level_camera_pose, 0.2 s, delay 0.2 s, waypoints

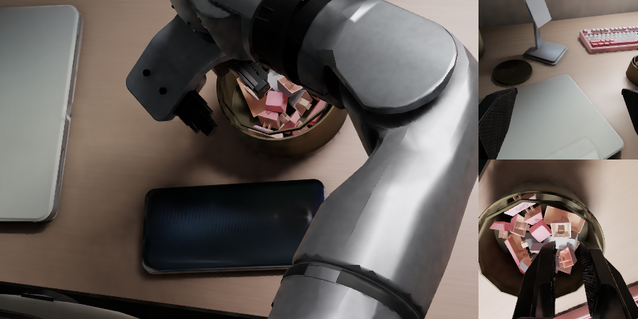R -145 649 306, -6 100 4, -64 -7 76, 17. L -459 518 231, 51 26 82, 86 -3 -52, 82. Camera 708, -22 92 32, 97 23 0
R464662327494600504436493576017 L385629308551526582586497448082

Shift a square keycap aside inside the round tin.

R464663326495600502434495575015
